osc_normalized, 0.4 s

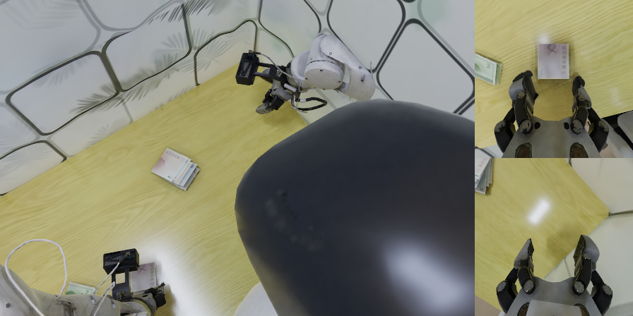R 509 -250 97, 38 34 -86, 67 -74 0, 83. L 272 235 33, 35 -14 -93, -37 -93 0, 71. Camera 114 87 1049, 29 -19 -94, -55 -84 0

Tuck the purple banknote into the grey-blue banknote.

[0.000, 0.000, 0.000, 0.000, 0.000, 0.000, -0.39, -0.011, -0.002, -0.001, -0.003, 0.008, -0.004, 0.05]
